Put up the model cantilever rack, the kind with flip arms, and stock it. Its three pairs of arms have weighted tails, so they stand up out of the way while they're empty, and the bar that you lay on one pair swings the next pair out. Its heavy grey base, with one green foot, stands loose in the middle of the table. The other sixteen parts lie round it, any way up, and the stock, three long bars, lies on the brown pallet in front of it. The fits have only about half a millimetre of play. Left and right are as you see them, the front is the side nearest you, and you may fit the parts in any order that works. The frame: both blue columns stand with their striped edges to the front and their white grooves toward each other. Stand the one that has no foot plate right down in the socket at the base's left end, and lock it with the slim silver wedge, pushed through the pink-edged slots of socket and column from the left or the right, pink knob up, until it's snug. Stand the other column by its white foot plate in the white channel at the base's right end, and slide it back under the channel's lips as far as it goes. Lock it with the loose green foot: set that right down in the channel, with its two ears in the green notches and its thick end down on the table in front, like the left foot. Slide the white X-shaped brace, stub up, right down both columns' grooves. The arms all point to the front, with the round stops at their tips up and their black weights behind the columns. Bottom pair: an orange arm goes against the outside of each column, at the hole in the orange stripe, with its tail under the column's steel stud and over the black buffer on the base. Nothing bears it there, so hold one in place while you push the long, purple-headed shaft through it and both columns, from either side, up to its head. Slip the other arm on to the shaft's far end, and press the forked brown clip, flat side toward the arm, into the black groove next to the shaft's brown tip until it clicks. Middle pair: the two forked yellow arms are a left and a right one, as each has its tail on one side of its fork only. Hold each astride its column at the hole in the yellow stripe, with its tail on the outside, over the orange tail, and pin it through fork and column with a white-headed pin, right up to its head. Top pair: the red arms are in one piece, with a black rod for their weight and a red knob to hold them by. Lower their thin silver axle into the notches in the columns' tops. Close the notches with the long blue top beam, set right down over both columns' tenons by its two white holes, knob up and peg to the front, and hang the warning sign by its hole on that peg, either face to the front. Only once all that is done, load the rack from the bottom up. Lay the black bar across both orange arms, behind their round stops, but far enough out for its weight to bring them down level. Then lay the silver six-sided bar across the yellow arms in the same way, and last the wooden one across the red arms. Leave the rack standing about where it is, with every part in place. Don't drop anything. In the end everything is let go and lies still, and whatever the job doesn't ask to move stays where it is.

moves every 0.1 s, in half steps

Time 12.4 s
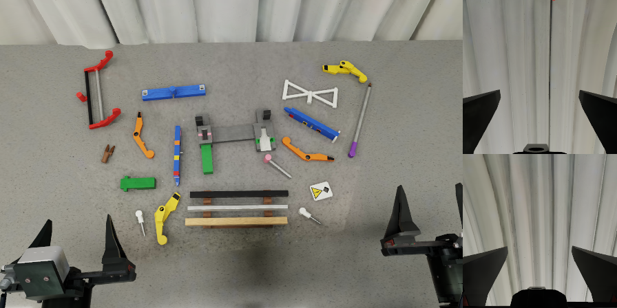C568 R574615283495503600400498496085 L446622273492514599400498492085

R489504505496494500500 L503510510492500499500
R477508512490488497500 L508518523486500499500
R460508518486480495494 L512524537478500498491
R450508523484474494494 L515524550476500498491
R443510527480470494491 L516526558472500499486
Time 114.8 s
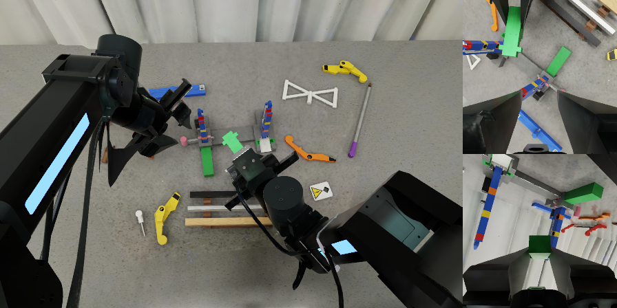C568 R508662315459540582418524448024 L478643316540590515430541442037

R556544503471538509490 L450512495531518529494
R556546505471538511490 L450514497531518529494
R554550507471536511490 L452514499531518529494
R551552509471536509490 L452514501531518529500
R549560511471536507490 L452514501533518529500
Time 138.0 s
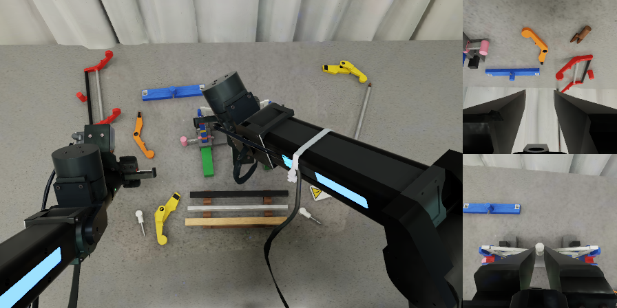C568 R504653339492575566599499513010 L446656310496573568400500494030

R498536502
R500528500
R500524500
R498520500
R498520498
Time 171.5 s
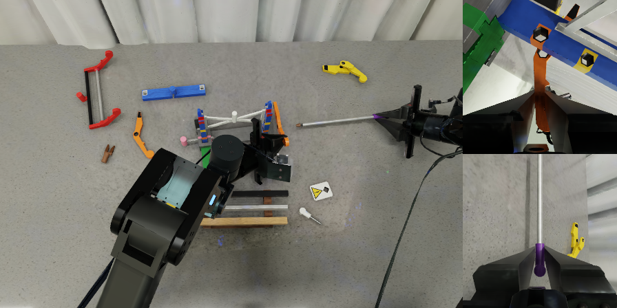C568 R592678347440561552491430571011 L534673330579526556494413550010

hold
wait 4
R478500498 L492502499
R460500496 L484502496498502500491
R462498500 L486500499
R468498501 L490496497
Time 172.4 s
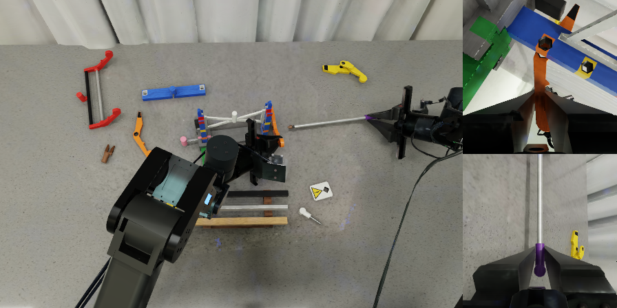C568 R587678346440560552490429570011 L531674330579527556494414551010

R476500500 L492494495
R476500500 L492492497
R478498500 L494488501
R484498500 L496488502
R484500500 L496488500
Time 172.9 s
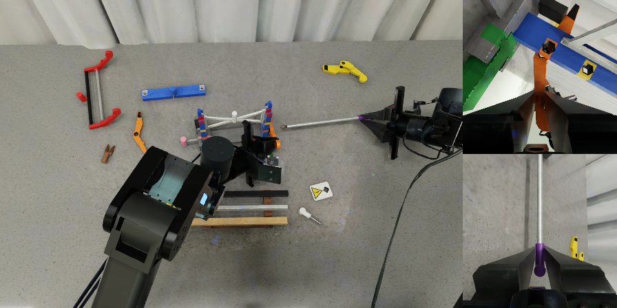C568 R582678346440560553490429570011 L529675329579528555494414551010

R484500500 L496488500
R482500500 L496488500
R484500500 L496488502
R488500499 L500488502
R494500499 L500488502
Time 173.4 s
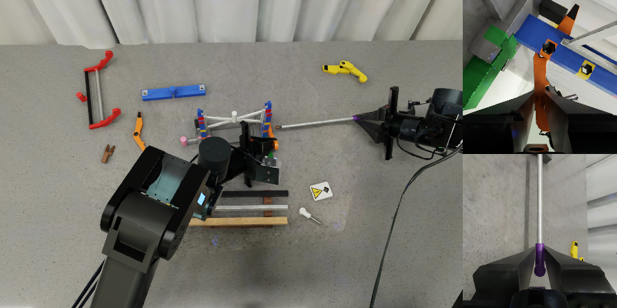C568 R579678345440560553490429570011 L528675329579528555494414551010

L500488502
L500490502
L500490504
L500490502
L502494502
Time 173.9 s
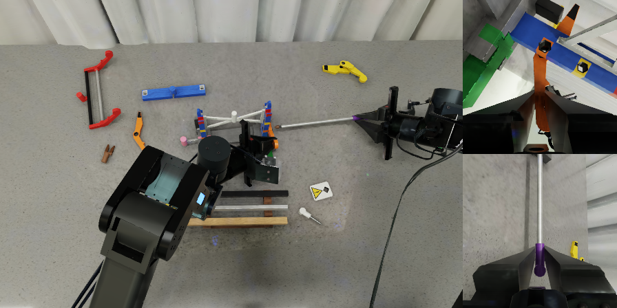C568 R579678345440561553491430570011 L528674329579527555494414551010

hold
hold
hold
R494500501 L500500500
R488500501
R486500501
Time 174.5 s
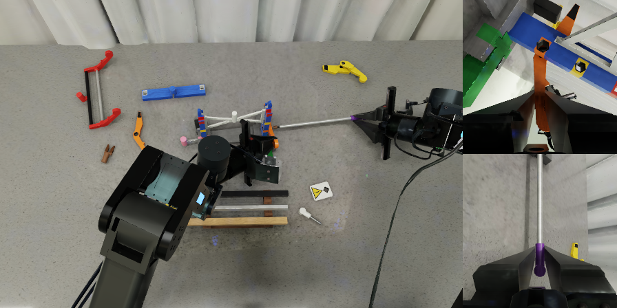C568 R577678345440561553491430570011 L528674329579527555494414550010

R488500499
R492500499
R490500499
R488500499
R484500498
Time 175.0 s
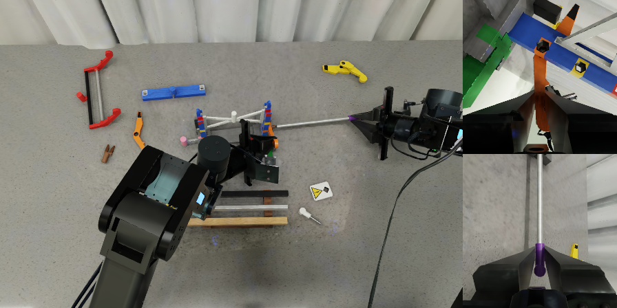C568 R576678345442561554491430570012 L528674329579527555494414550010

R480498498
R476498496
R480498496
R484496496
R480496496 L500500500494500499491
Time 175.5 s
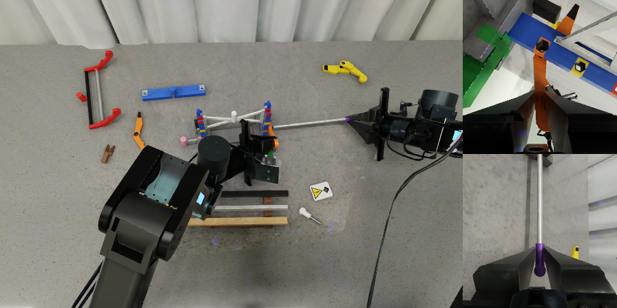C568 R574678345443562554490430571011 L528674329579527555494414550010

R476496498 L500498500490500499491
R472498497500496504490 L500496502488500499491
R470498495499494506490 L500494504486500497491
R471498493499494506490 L498496502490500497491
R471498493499494508490
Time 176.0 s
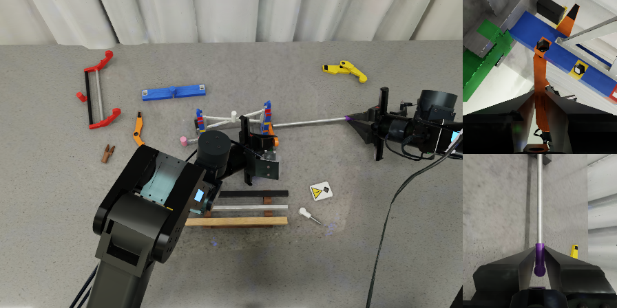C568 R574678346444562555491429570011 L528673329580530553493418556010

R471496493499492508490
R471496493499492508490
R471496493499492508490
R471498493499492508490
R473498491497492508490
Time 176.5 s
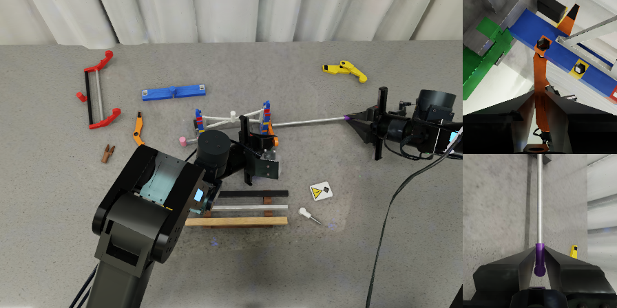C568 R574678346444562555491429570011 L528673329580530553493418557010

R477498492497492508490
R481498490497494508490
R487498493499494506490
R488496495499494506490
R488496495499496506490
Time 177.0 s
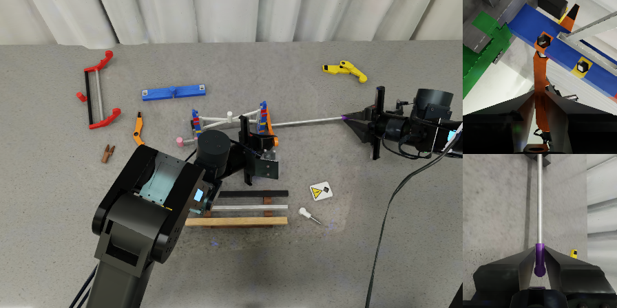C568 R572677345442561554490429570011 L528673329580530553493418557010

R492498495
hold
hold
hold
hold
R512500503
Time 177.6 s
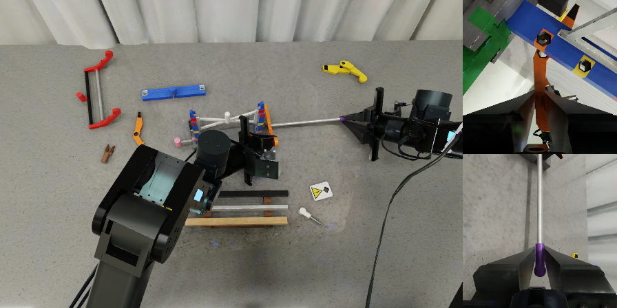C568 R571677345440560553491430570011 L528673329580530553493418557010

R522500504500500500490
R532500503
R542502504
R552504507501506494490
R561506512501508492490 L500506500
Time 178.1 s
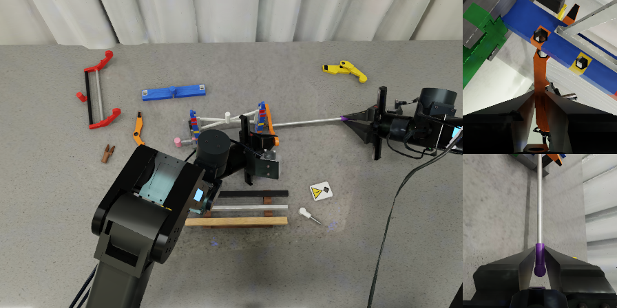C568 R571676344434557549491429570011 L528672329580529552493418556010

R569508515501510488490 L498506502
R573510515501512486490 L498506502
R573512513499512486490 L500506500
R575512513499512486490 L500506500
R573514511500512484490
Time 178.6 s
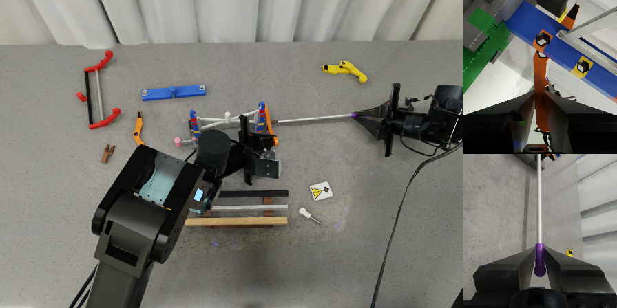C568 R578675346432554549493428569011 L528673329579530553493418557010

R569520511498514482490
R565522508498514482490
R560522508498514482490
R562522508498514480490
R563522510496514480490 L502496500
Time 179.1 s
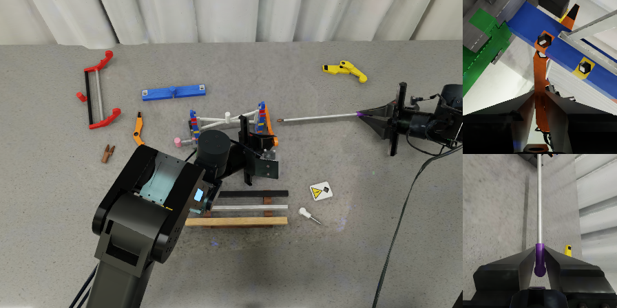C568 R581674347432554550493428569011 L528673329579530553493418557010

R565522510496514480490
R565522508496514480490
R558522506498512482490
R554522505498512482490
R550522505496512480490
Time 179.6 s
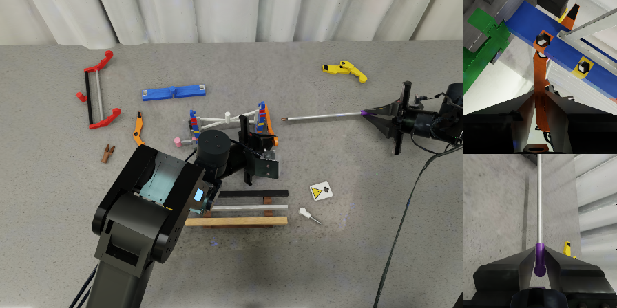C568 R583674347432553550493428569011 L528673329580530553493418557010

R550522505496514480490
R550522505496514480490
R552522507498514480490
R545518508498512482490
R530514505497508486490
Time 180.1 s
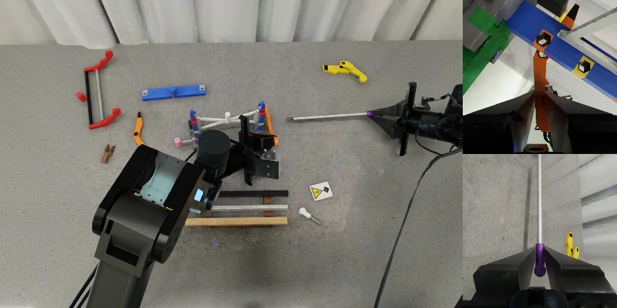C568 R587676347436557552493428569011 L528673329580530553493418557010

R516512502497504490490
R510508501499504494490
R506504501
R504500500
hold
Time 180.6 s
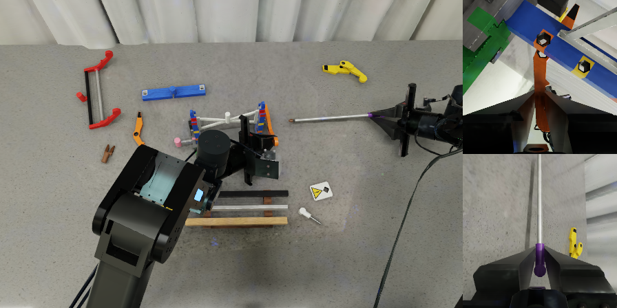C568 R589678347440560552491430570011 L528673329580530553493418557010

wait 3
R504492502495502506490
R506488501491506511490
R508482499484510521490
R507476495477512528490
R508470497475514532490
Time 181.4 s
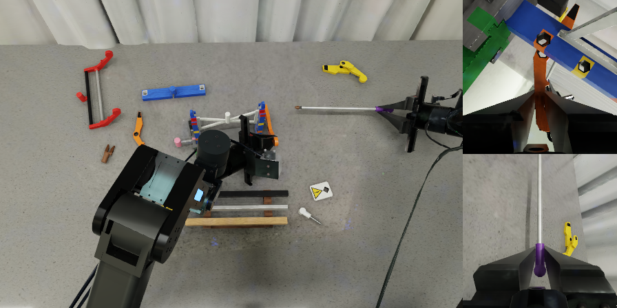C568 R592672349437558552504435576011 L528673329580530553493418557010

R509472493470516535490
R507474493470516537490
R507476493470516537490
R507476493470516535490
R507476493470516535490
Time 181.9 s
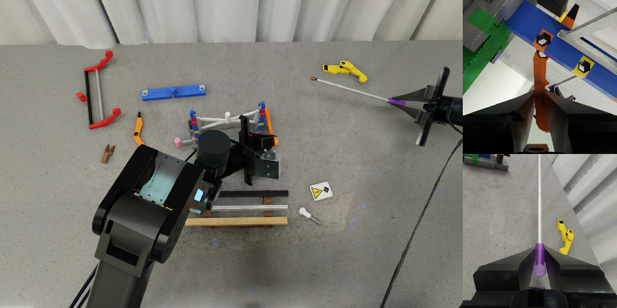C568 R596664350431552551528455585011 L528673329580530553493418557010

R501490492480510524490
R495502491488502515490
R491508493495500508490
R492506495497500506490
R494504497
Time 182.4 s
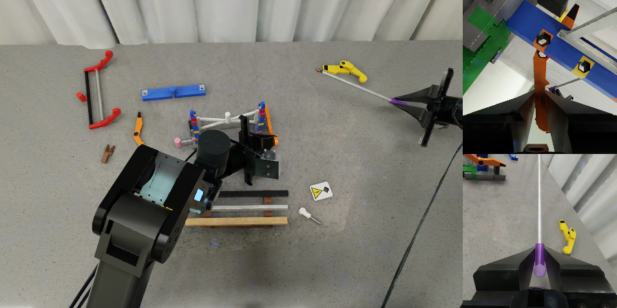C568 R597663349429550550534462586011 L528673329580530553493418557010

R496500500
R494502497
R496504498
R496504498
R498502498
R498502500
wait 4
R500504498494504499490
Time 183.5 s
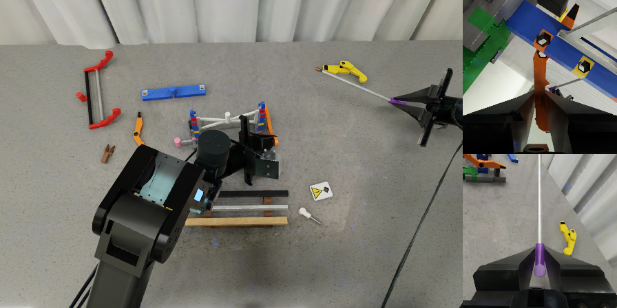C568 R596664349428549550535464586011 L528673329580530553493418557010

R502510496490510497490
R505518492482516494490
R509518493481522490490
R509522491477526490490
R509526491475528490490
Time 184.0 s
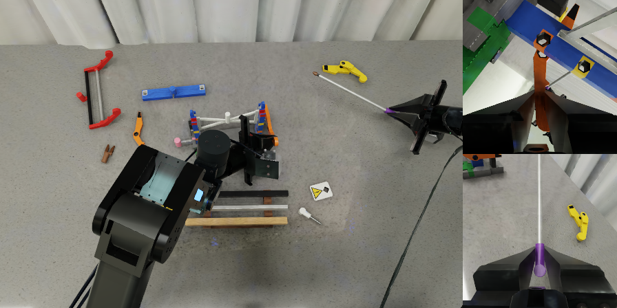C568 R595669345435558550544475586011 L528673329580530553493418557010

R511530489473530489490
R513530489473530489490
R513530491477526492490
R511526493481522492490
R511520495485518492490
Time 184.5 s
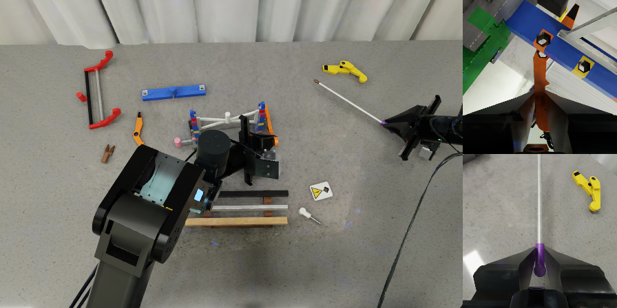C568 R596677342448571547559491580011 L528673329580530553493418557010

R508510499491512493490
R510506501494508495490
R508508501496506496490
R508510501496506496490
R506516499494506495490
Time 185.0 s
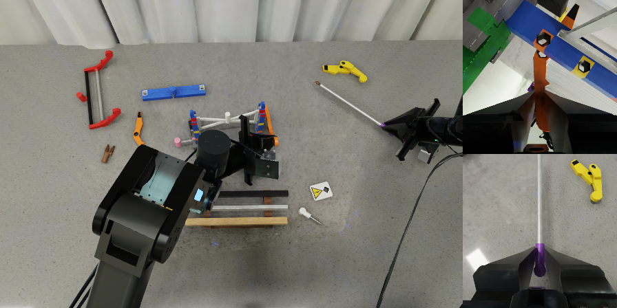C568 R597680341452574546564494577011 L528673329580530553493418557010

R506518497494506495490
R506516497494506495490
R506510499496504496490
R506506501
R506504501
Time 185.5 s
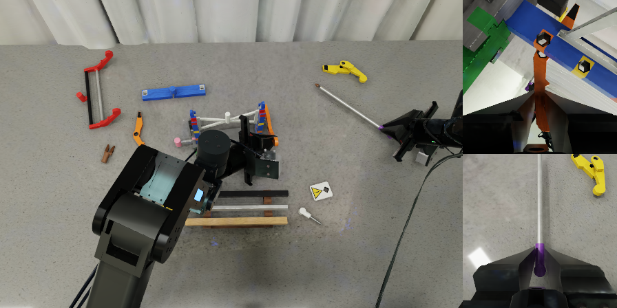C568 R597682341453576545566496575011 L528673329580530553493418557010

R506502501
R506504499
R504504498
R504502498
hold
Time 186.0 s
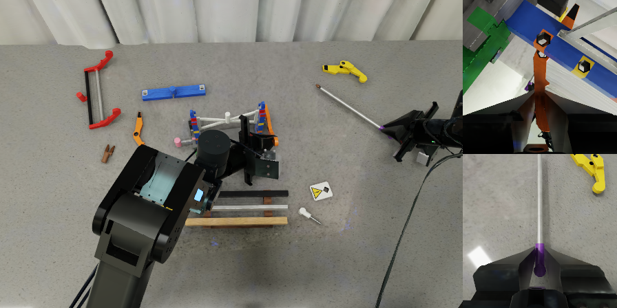C568 R597683341454577545566495575011 L528673329580530553493418557010

hold
hold
R502508500
R502514500500500502490
R500518500498500504490
R500514500
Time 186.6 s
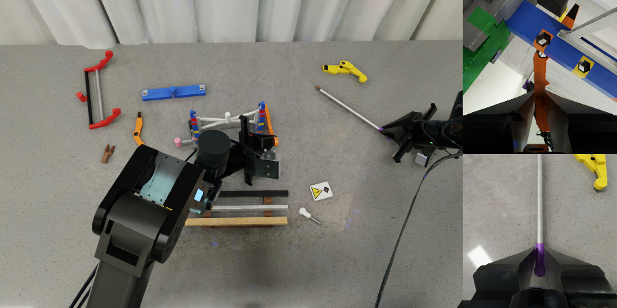C568 R597685341454577545566496575011 L528673329580530553493418557010

R500512498498500504490
R498514498
R498512496
R498510498
R498508500
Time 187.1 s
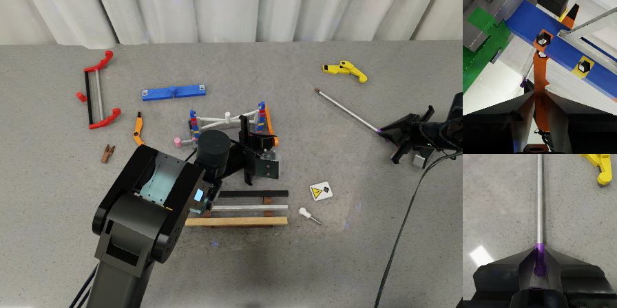C568 R597688341454577544566497575011 L528673329580530553493418557010

R498506500
hold
hold
hold
hold
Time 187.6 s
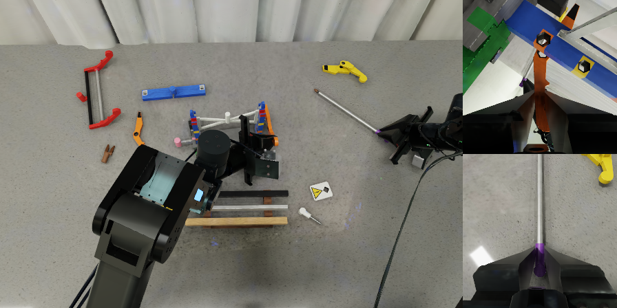C568 R597688341453577544566497575011 L528673329580530553493418557010

hold
hold
R500500502
R500500502500500498515
R500500500500500498515
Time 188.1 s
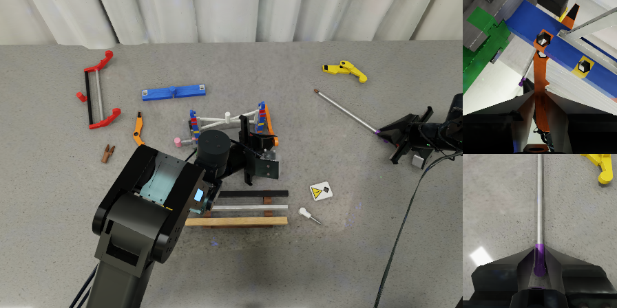C568 R597688341453577544566497575018 L528673329580530553493418557010

R500500500500500498512
hold
hold
hold
hold
R506484497
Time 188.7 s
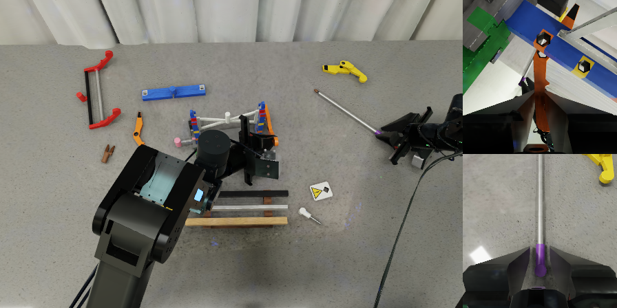C568 R597688341454577544566497575025 L528673329580530553493418557010

R509470493
R513466493498500498500
R511472489494500495500
R507484487487500491500
R505490488483500488500
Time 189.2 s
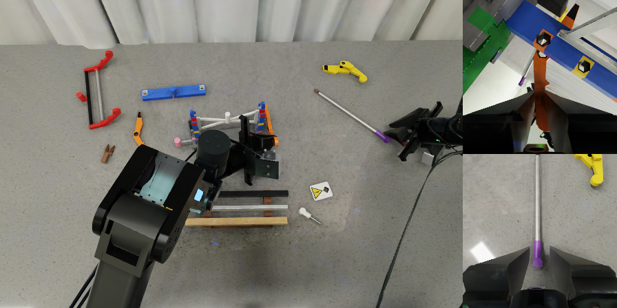C568 R600682340457580541567497574025 L528673329580530553493418557010

R503496492483500486500
R501502492483500488500
R503502492489500493500
R501504492494500497500
R501506492
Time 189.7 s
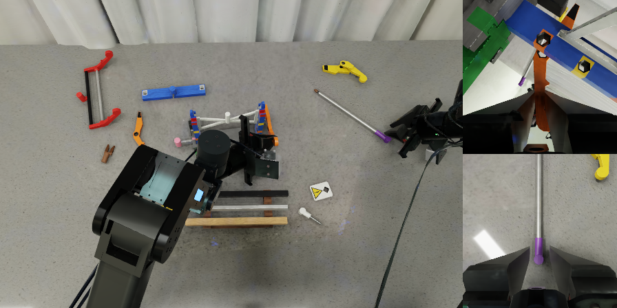C568 R600682339462586535566499575025 L528673329580530553493418557010

R500504496
hold
R500502496
R500502496
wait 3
R502514504
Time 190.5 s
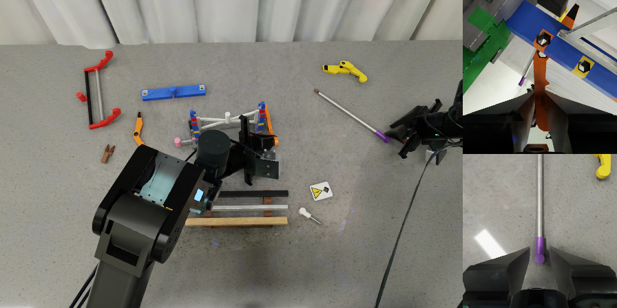C568 R600682339462586534566499575025 L528673329580530553493418557010

R501524506
R500522504
R500518504
R499518506
R497520506
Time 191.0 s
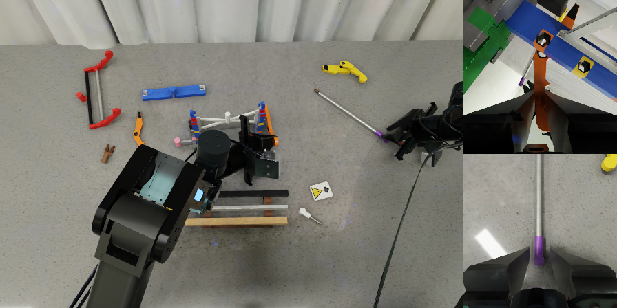C568 R600686339462586534566500575025 L528673329580530553493418557010

R495518506
R495516506
R495516506
R498514504
R498508504500500500475
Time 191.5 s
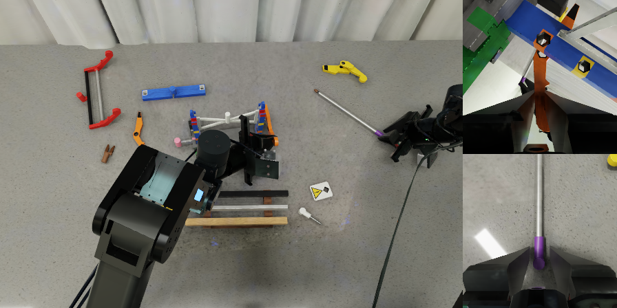C568 R599690340462586534566500575025 L528673329580530553493418557010

R498502504500500500475
R498502502500500500488
R498502502500500500489
R498502502500500500489
R498502502500500500489
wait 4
R498484500500498500490
R498466502502496500490
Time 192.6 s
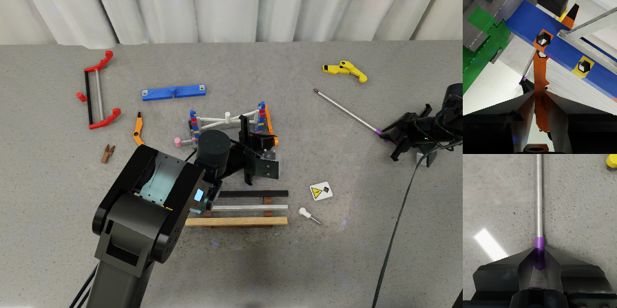C568 R599690340462586533566500575011 L528673329580530553493418557010

R495458506504488498490
R495456512508482499490
R491460511510472499490
R485464511512466499490
R483468512512460499490
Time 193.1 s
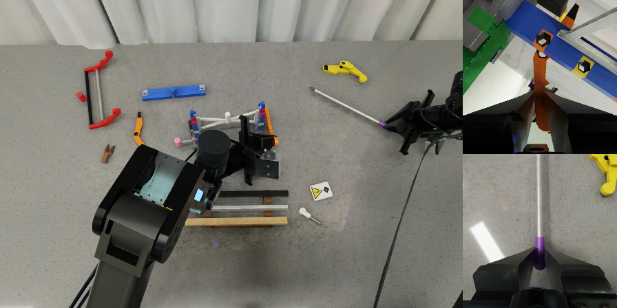C568 R598682343459585532552493585011 L528673329580530553493418557010

R481476510512458499490
R479482506510458499490
R479484506512458499490
R477486506512458499490
R477486506512458499490
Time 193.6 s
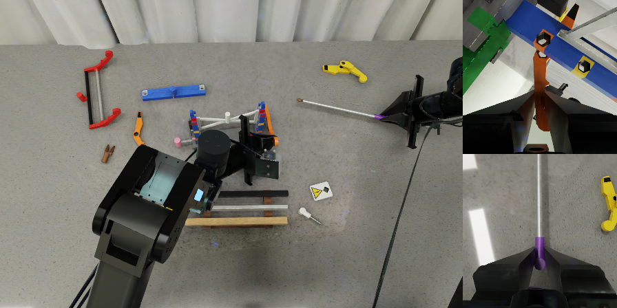C568 R595679346453584526525485596011 L528673329580530553493418557010

R477488506512458499490
R477490508512458499490
R475494506510462501490
R476496502508468501490
R482496500506476501490
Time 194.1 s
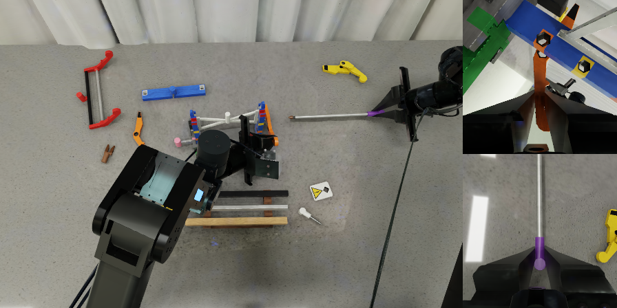C568 R590678348448584517495477597011 L528673329580530553493418557010

R484496500506484503490
R484500498506488503490
R484502500504488502490
R485500505506490503490
R490496501504494502490
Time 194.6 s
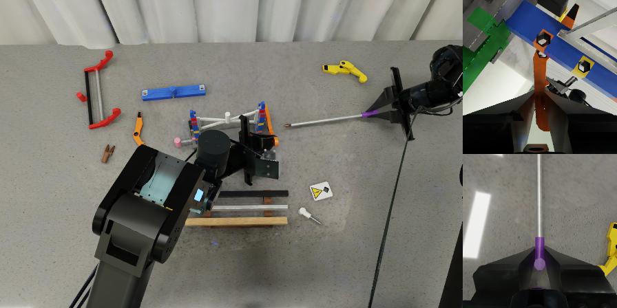C568 R587679348447583514486475596011 L528673329580530553493418557010

R496496502
R498492504
R498492504
R498494502
R498492504
R498494502
